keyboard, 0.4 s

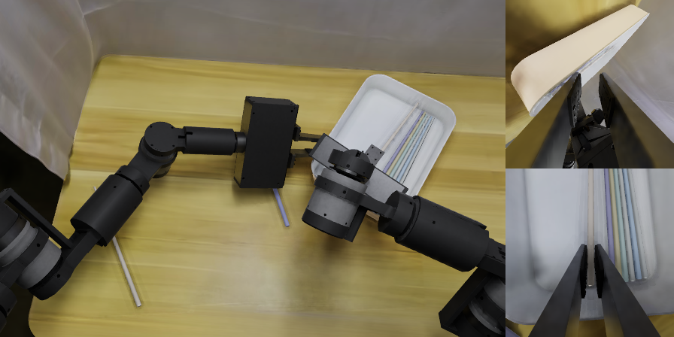R 203 822 362, 26 90 34, 79 0 -62, 7. L 131 794 414, 94 32 12, 15 -71 69, 18. Camera 857, 0 91 42, 100 0 0

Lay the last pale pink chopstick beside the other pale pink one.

R> d1 r18 x3 L> x1
